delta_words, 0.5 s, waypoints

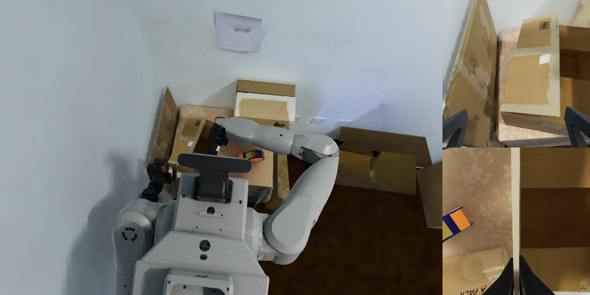R 1 1176 486, -1 100 0, -94 -1 33, 4. L -252 1121 355, 14 52 84, 99 0 -16, 89. Camera 1402, 1 93 37, 100 -1 0

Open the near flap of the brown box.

R left 11 up 2 away 27 ccw 10 close 4 L right 0
